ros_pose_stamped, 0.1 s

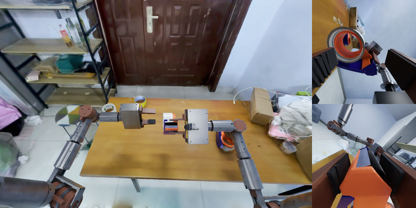R 481 -71 233, 0 100 -1, 77 0 64, 44. L 555 15 203, 1 -100 0, 0 0 100, 72. Base. Head 0 46. Camera 149 0 714, 69 0 -72, 0 -100 0
right_pose: {position: {x: 0.4814, y: -0.0706, z: 0.2328}, orientation: {x: -0.302, y: -0.643, z: -0.638, w: 0.298}}
right_gripper: {position: 0.0436}
left_pose: {position: {x: 0.5552, y: 0.0150, z: 0.2027}, orientation: {x: 0.707, y: 0.002, z: 0.003, w: 0.707}}
left_gripper: {position: 0.0720}
base: {forward: 0.0000, left: 0.0000, turn_left: 0.000}
head: {pan: 0.000, tilt: 0.798}

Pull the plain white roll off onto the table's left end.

right_pose: {position: {x: 0.4809, y: -0.0698, z: 0.2317}, orientation: {x: -0.300, y: -0.642, z: -0.639, w: 0.299}}
right_gripper: {position: 0.0000}
left_pose: {position: {x: 0.5540, y: 0.0129, z: 0.2016}, orientation: {x: 0.706, y: 0.001, z: 0.001, w: 0.708}}
